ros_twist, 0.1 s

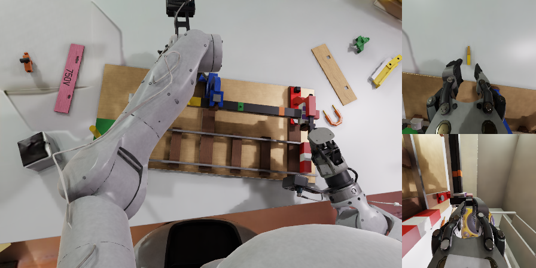R 340 -197 118, 92 38 0, 1 -2 100, 14. L 589 119 53, 50 2 -87, 5 -100 0, 26. Camera 155 195 868, 23 -14 -96, -3 -99 14

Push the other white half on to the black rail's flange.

right_twist: {linear: {x: 0.015, y: 0.000, z: 0.002}, angular: {x: 0.00, y: 0.00, z: 0.00}}
right_gripper: {position: 0.011}
left_twist: {linear: {x: 0.000, y: 0.000, z: 0.000}, angular: {x: 0.00, y: 0.00, z: 0.00}}
left_gripper: {position: 0.025}
